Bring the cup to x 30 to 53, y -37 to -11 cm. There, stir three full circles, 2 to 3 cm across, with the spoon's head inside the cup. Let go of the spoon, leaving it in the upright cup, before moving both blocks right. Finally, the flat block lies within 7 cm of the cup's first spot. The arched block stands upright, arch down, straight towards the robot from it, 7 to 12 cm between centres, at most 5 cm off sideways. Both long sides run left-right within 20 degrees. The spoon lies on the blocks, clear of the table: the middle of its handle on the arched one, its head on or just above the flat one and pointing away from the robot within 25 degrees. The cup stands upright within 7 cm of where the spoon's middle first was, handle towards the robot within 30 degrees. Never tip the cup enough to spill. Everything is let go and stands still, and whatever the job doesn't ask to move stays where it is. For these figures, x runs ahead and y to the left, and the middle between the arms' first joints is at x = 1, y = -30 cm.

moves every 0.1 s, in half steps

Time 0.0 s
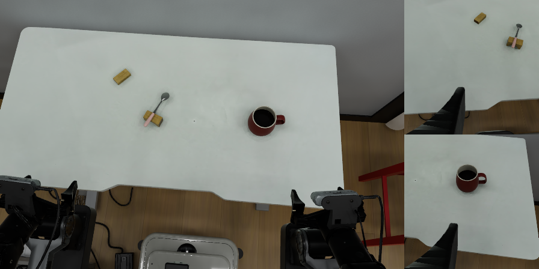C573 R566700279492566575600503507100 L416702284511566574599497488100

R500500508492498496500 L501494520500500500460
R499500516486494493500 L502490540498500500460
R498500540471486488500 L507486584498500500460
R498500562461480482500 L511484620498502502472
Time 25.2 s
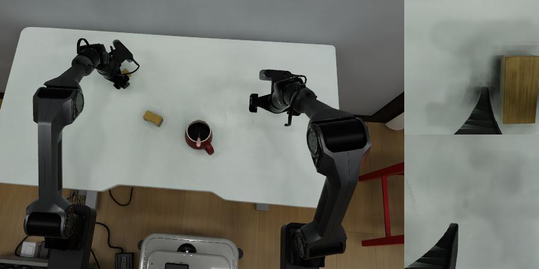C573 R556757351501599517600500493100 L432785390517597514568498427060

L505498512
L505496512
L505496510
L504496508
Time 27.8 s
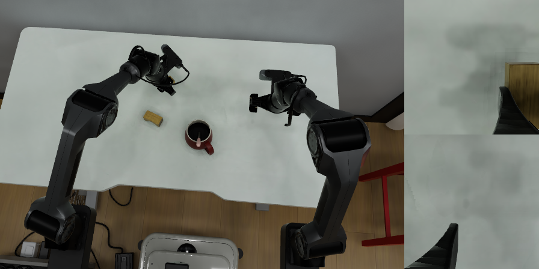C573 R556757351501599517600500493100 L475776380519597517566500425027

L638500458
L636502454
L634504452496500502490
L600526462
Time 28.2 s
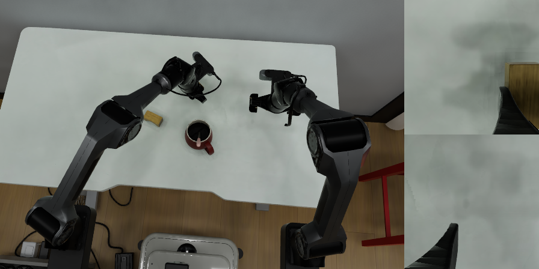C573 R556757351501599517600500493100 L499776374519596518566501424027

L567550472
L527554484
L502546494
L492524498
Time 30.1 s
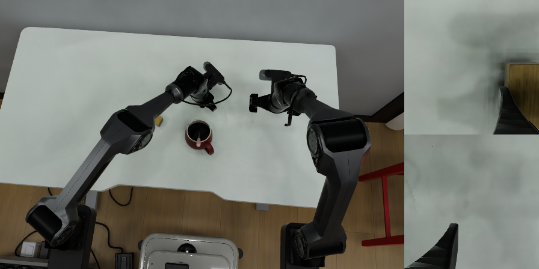C573 R556757351501599517600500493100 L504785371518597516566500425027

R500498500500502500487 L502498502500502498540
R500498500500500500487 L502498502500502498540
R500500500500500500493 L500478502500502500540
L502460500500500500533
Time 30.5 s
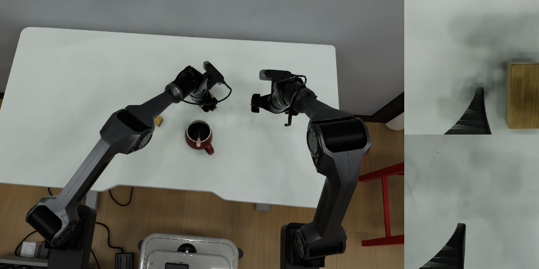C573 R556757351501599517600500493087 L504784371518597516566500425074

L494420494500500500518
L485386491500500500507
R484502505500494500500 L444394473496484500500
R469506510500486500500 L408414459492468502500
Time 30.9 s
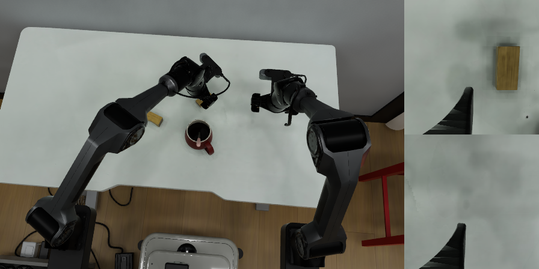C573 R555756352501598518600500494087 L499767368516598515569500427086

R433514522500470500500 L379450449488454505500
R403524528498456500500 L369470449488450505500
R382530531496446500500 L367476449490448505500
R371532529496440498500 L367476449490448503500
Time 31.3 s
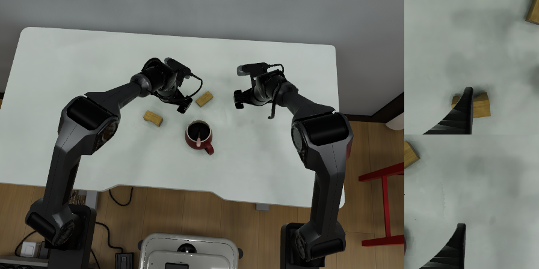C573 R540758359497598520598500519087 L476761358508599510586498450086

R369534529496438498500 L369474449492448502500
R367534530496438498500 L369476449492448504500
R375534529494442498500 L373476449492450504500
R381532525494444498500 L377478451490452505500
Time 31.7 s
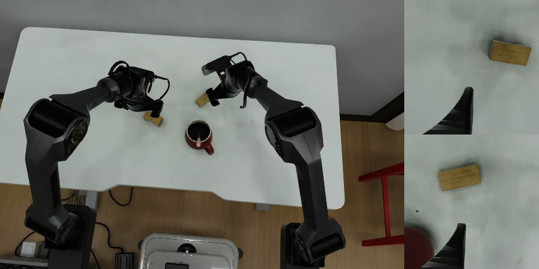C573 R518763367491598518586499551087 L454756348502600506597499477086

R409528515494456498500 L404482461492462502500
R432524506494466498500 L428488472496472502500
R464518496494482498500 L463494486498486502500
R483512491494490498500 L486498495500494500500
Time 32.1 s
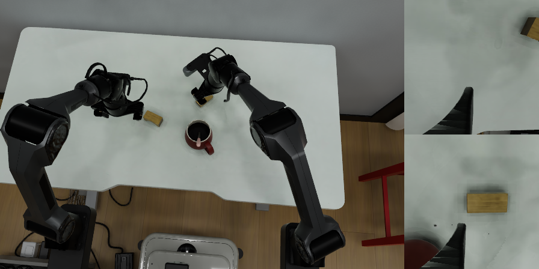C573 R508765370489598516576499565087 L442754343500600503600500492086

R493510488496496500500
R495508490
R495510490
R495510490
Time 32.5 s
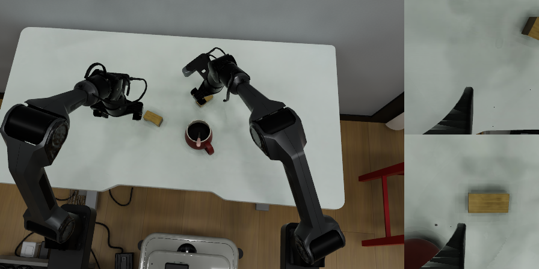C573 R508766370488598515575499566087 L442754343500600503600500493086

R497508490
R498508492
R500506494
R500504498
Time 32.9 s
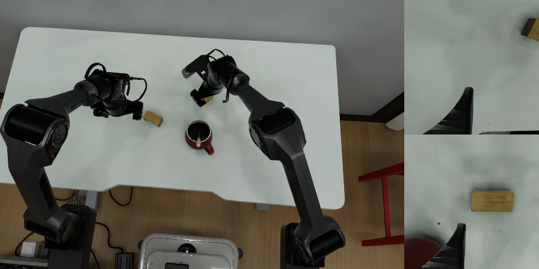C573 R507766369488598514575500566087 L442754343500600503600500493086

hold
hold
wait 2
R494520502
R490540505
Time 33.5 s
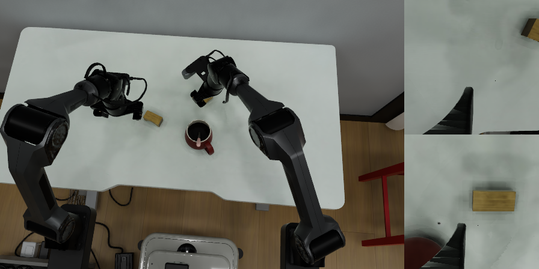C573 R507769368489598513575500566087 L442754343500600503600500493086

R483570511
R479586519
R481572519
R487552517
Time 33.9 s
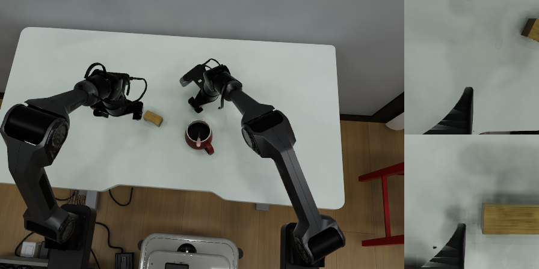C573 R505783368489599512574500567087 L442754343500600503600500493086

R491522515
R493502516
R493492514
R495490512
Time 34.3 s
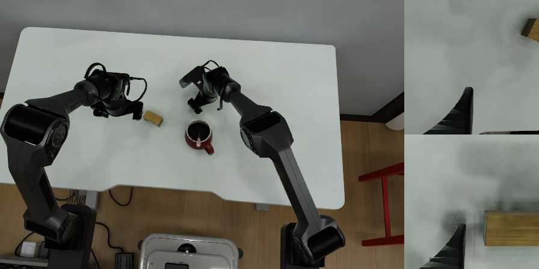C573 R505785369489599512574500567087 L442754343500600503600500493086

R495492510
R497492510
R496492508
R498496506
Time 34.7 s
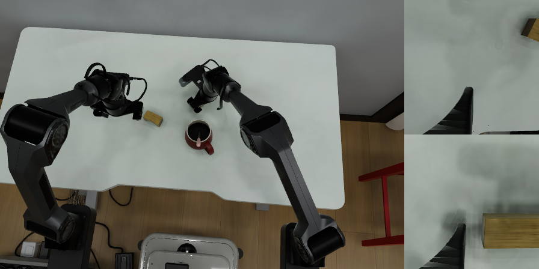C573 R504785370488598513575500567087 L442754343500600503600500493086

R498496504
R498496502
R500498500
hold
hold
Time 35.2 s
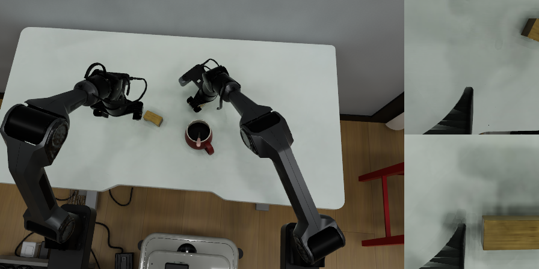C573 R504784370488598514575500566087 L442754343500600503600500493086

R500500500498500498460
R500500500498500498460
R502500498498500498460
R504506494496500498460
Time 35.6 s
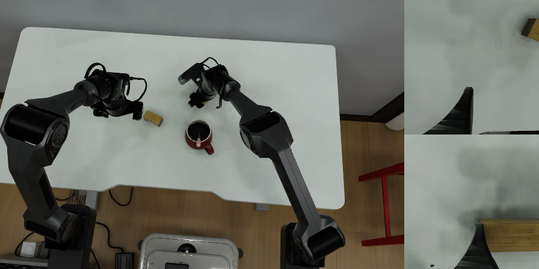C573 R503783371488598514575500566057 L442754343500600503600500493086

R506506494496500498460
R504506494498500498460
R504484496498508498490
R504464498500516500490
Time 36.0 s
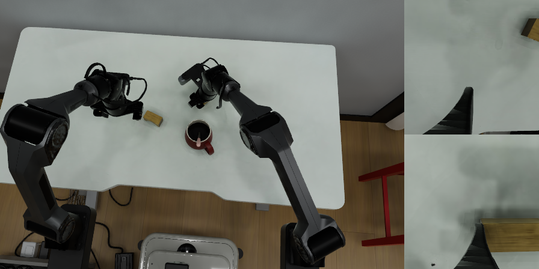C573 R504783371488598513577500564057 L442754343500600503600500493086

R541454486500532498490
R575446480502544498490
R611460478504554500490
R633476480508558502490
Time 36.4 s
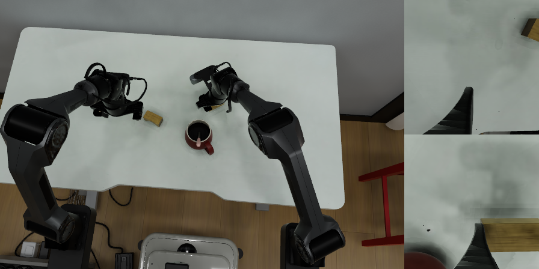C573 R516777364494599513589499545057 L442754343500600503600500493086

R647488480508562502490
R647494476508562502490
R645494474508560504490 L518510507504510500500
R643494474506560504490 L535522512508520498500
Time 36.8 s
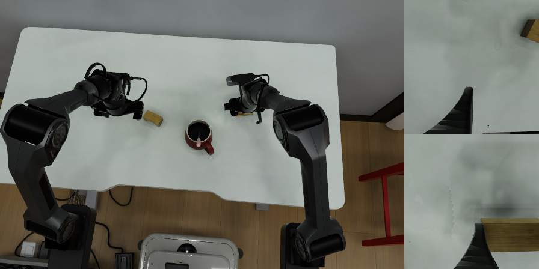C573 R540777357500599514599498511057 L443754344501600505600500491086

R611516484506544504490 L569544522514540497500
R580538493506530504490 L596562531520558497500
R540540502506514502490 L592558531520556497500
R514538501504504502490 L578544530518546495500
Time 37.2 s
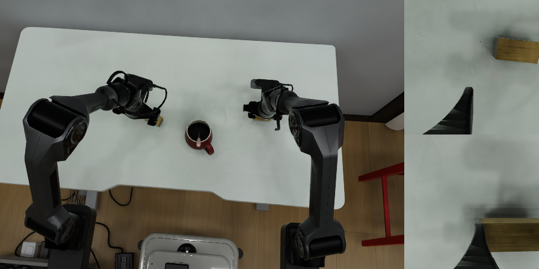C573 R553782355502599516600499493057 L456763347505599512594499465086

R504524502 L545524519512526497500
R502510504 L523512513506514498500
R502506504 L510504507504506500500
R502506502 L508502506
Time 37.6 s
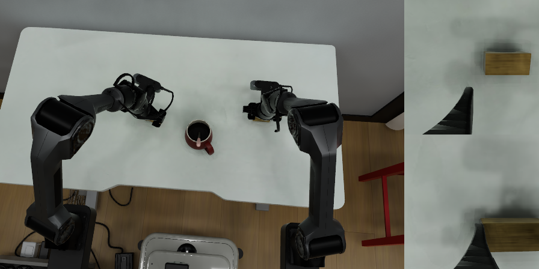C573 R553783356501599516600500493057 L459765349507599515591500458086

R502506502 L506504506
R502506502 L506504504
R502506500 L506502504
R502504500 L504500502
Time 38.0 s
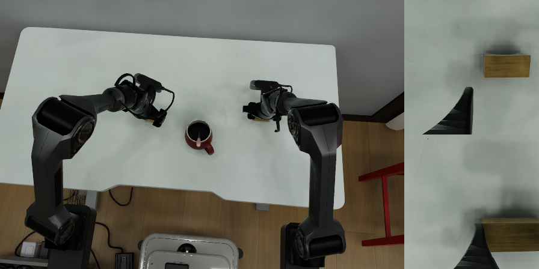C573 R553783356501599517600500494057 L460765349507598516590500457086

R502504498
R502504498
R502504498
R502504496
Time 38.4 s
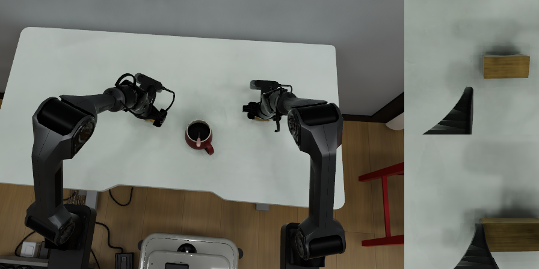C573 R553783356501598518600500494057 L460765349507598516590500457086

R502504496
R502504496
R502504496 L502522504
R502504496 L504542508
R502504496 L507570512
R502504496 L509588516
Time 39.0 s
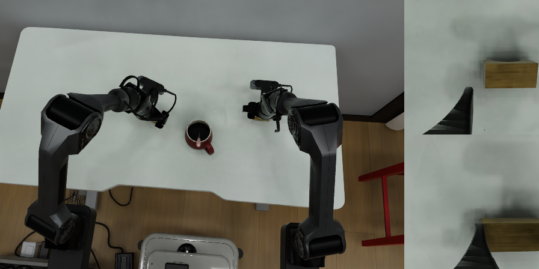C573 R553783356501598518600500494057 L461773350507599515590500456086

R502504496 L507576514
R502504496 L505558512
R502504496 L500528508
R502504496 L500510508
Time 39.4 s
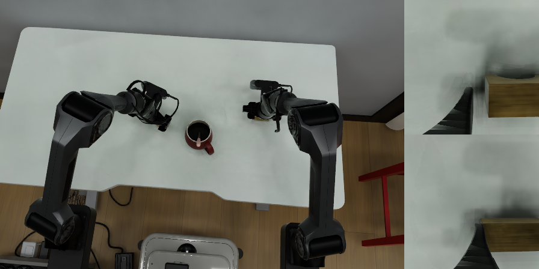C573 R553783356501598518600500494057 L462783351507599515590500456086

R502502496 L498502506
R502504496 L496500504
R502504496 L496500502
R502502496 L496500502
R502504496 L496500500
R502504496
R502502496
R502502496
R502504496
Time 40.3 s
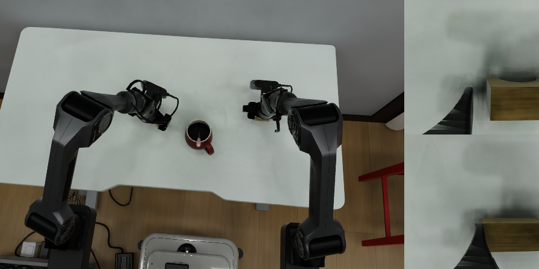C573 R553783356501598518600500494057 L462783352507598516590500457086

R502504496 L500500498500500500460
R502504496 L498500500500500500460
R502502496 L500500500500500500460
R502504496 L500500498498500500460
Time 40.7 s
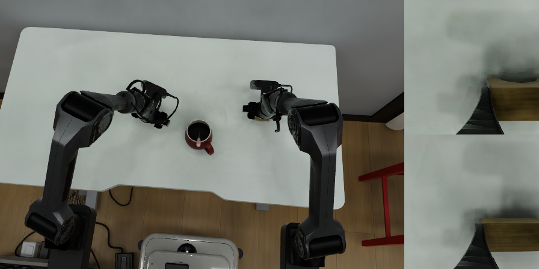C573 R553783356501598518600500494057 L461783352508598516590500457058

R502504496 L500500498498500500460
R502504496 L500500498500500500460
R502504496 L500480498500494500490
R502504496 L500458498500490500490
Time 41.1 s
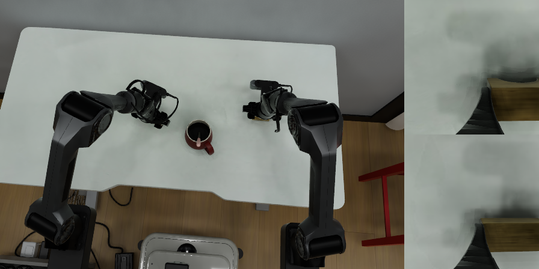C573 R553783356501598518600500494057 L461782352508598517591500458058

R502504496 L537446518498480498490
R502504496 L574442536498474498490
R502504496 L615454550498468498490
R502504496 L635472550498464498490
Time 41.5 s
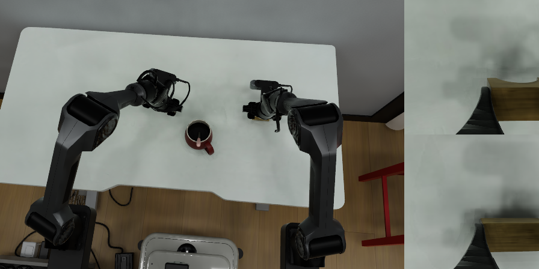C573 R553783356501598518600500494057 L474774360507598519596499471058

R502502496 L644490532496462500490
R502504496 L647500514494462500490
R502504496 L616524499494470502490
R502502496 L586548493494480502490
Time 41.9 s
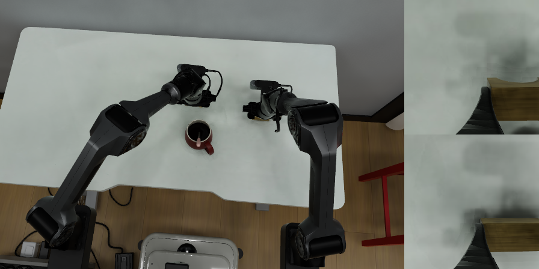C573 R553783356501598518600500494057 L497776364504598519599498489058

R502504496 L542552492496488502490
R502504496 L514544495496494502490
R502502496 L502520496
R502502496
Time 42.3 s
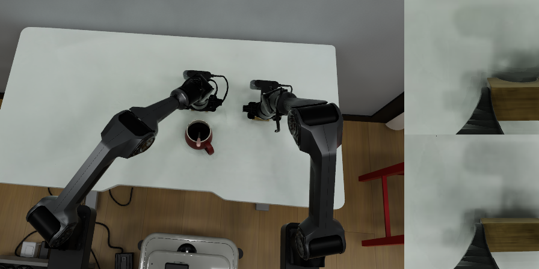C573 R553784356501598518600500494057 L500783363503598518600499492058

R502504496
R502504496
R502504496
R502504496
R502502496
R502502496
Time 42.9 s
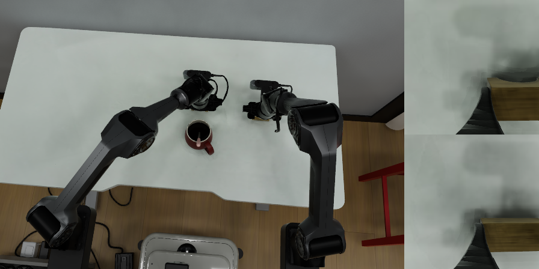C573 R553784356501598518600500494057 L500783364502598518600499493058

R502504496
R502504496
R502502496500500500530 L502500500500500502540
R502502496500500500530 L502498500500500500540
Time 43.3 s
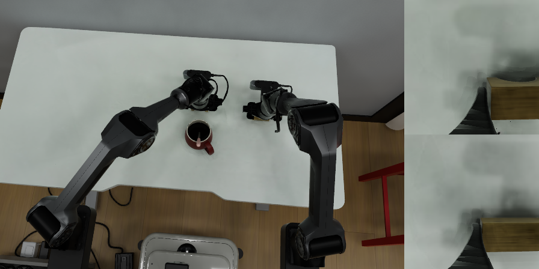C573 R553785356501599517600500494072 L501782364502598518600499493074

R502488496500500500524 L502480498500500500536
R498462506502500500505 L500464498500500500516
R494428508 L492424494
R493396510 L486390493
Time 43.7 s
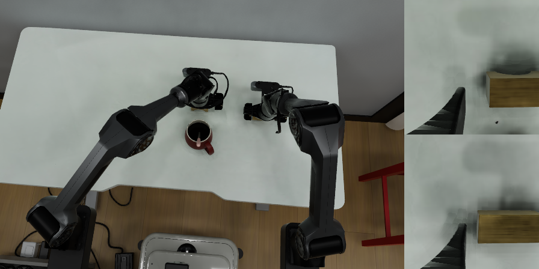C573 R554781355501599517600500494086 L500776363502598518600500493099

R459392512 L445394483498502500500
R425402512498502502500 L408412471496502500500
R389432514 L376448463492502502500
R371452517498502504500 L364470466492500500500
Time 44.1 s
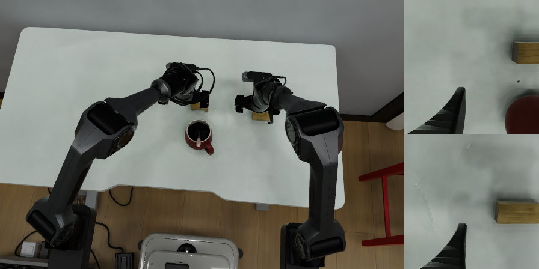C573 R543769357502599515600499495086 L485762357499599513600502493099

R365464518498502504500 L362478468494500498500
R365476514496504502500 L364478466494500496500
R364478512494504502500 L368478465496502496500
R366478510494504502500 L368478465496502498500
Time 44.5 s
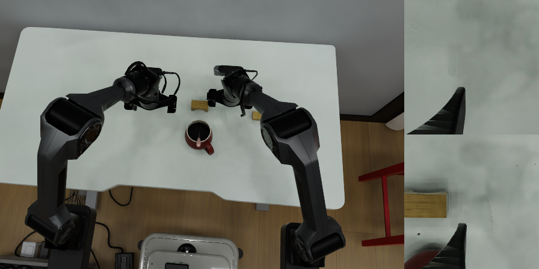C573 R521768360501599514600500495086 L461758350499600507600502494099

R372476509494504502500 L370480465496502498500
R380476507494504502500 L374480465496502498500
R406478503496502502500 L402484473496502498500
R430478500 L427488480
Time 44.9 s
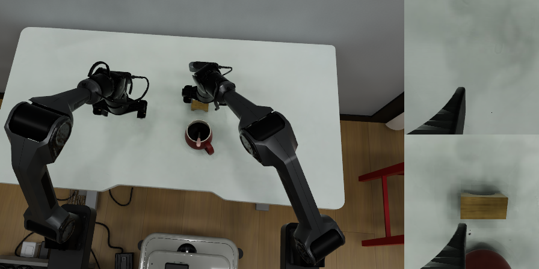C573 R504767362501599512600500494086 L442755344499600503600501494099

R460480498 L463492492
R478478497 L484496497
R486478499 L496498502
R486478499
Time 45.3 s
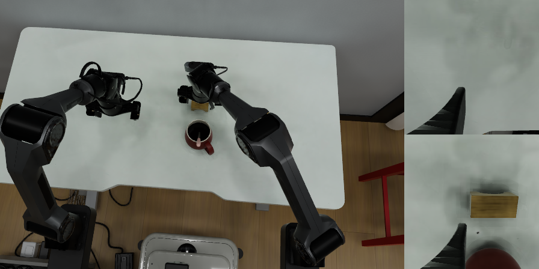C573 R502767361502599511600499494086 L439754343499600502600501493099

R486478499
R486478499
R488480501
R490484503
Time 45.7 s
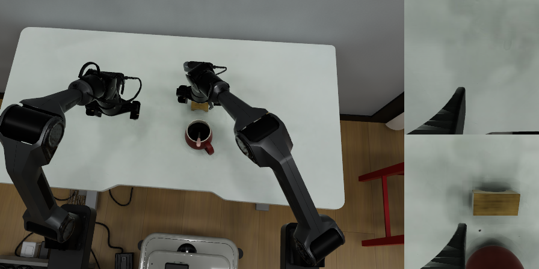C573 R501767361501599511600499494086 L438754344500600503600500493099

R492486502
R496490502
R498496502
R500498502
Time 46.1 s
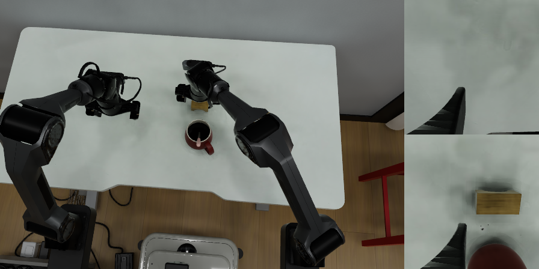C573 R500765361500599511600500493086 L438754344500600504600500493099

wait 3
R502522502
R502542506
R503574510
R505600514
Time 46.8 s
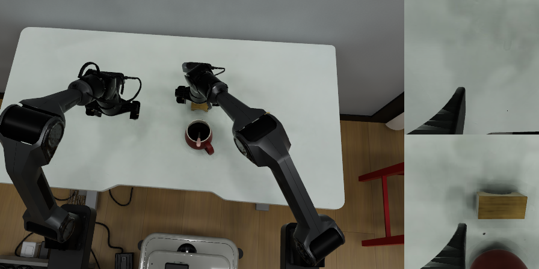C573 R500771361501599511600500494086 L438754344500600504600500493099

R505592514
R503572512
R505540512
R503520512
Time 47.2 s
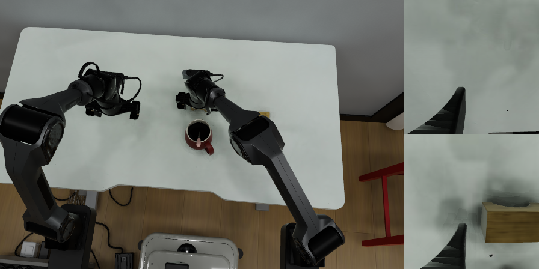C573 R500781362501600510600499494086 L438754344500600504600500493099

R503510510
R504510508
R504510508
R504510506
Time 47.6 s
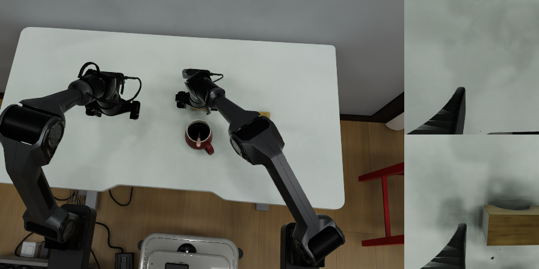C573 R499781362501599510600500494086 L438754344500600504600500493099

R506510504
R504506504
R504504502
R502502500
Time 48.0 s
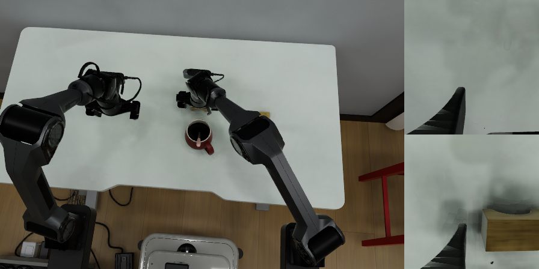C573 R500782363500599511600500493086 L438754344500600504600500493099

R502502500
hold
hold
R502500500498500500460
R500500500498500500460
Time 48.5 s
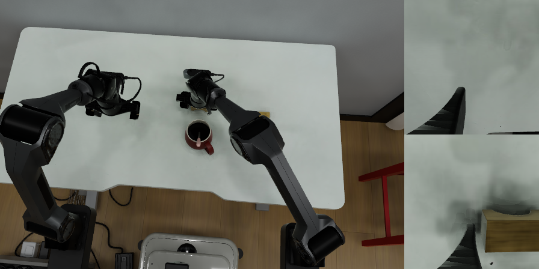C573 R500782363500599511600500493065 L438754344500600504600500493099

R500498500500500500460
R500498498498500500460
R502500496498502500460
R500500496498500500460
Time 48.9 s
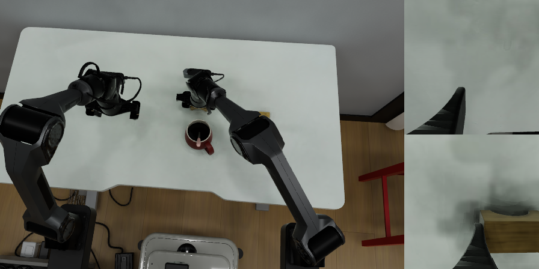C573 R500782363500599511600500493058 L438754344500600504600500493099

R500480498500502500490
R502462498500502498490
R538450492502502496490
R573444486
R611462480506500496490
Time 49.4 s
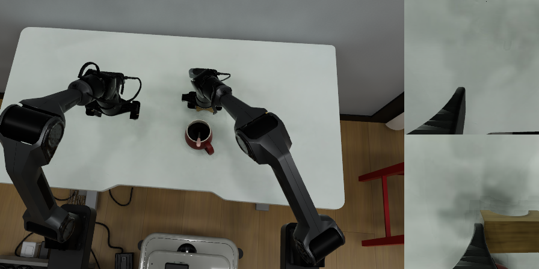C573 R508776360503600509600498492058 L438754344500600504600500493099

R631480485508500498490
R635492472508498498490
R632496460506498500490
R619496439506496502490
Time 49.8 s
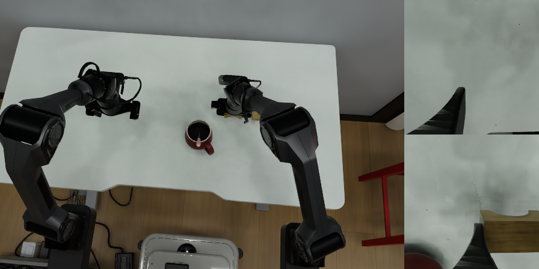C573 R531775353505599509600496491058 L438754344500600504600500493099

R608496426506496504490
R595498410504496506490
R587498403502496506490
R562522424502496506490
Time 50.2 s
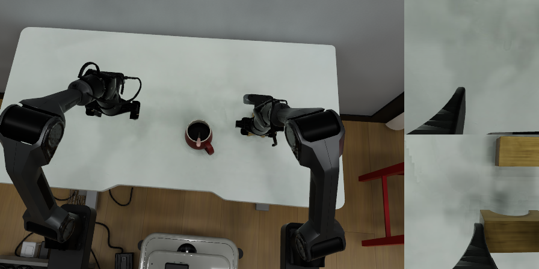C573 R548775336503600509600498492058 L438754344500600504600500493099

R541544450502496504490
R517544481504496504490
R504538494
R498524498
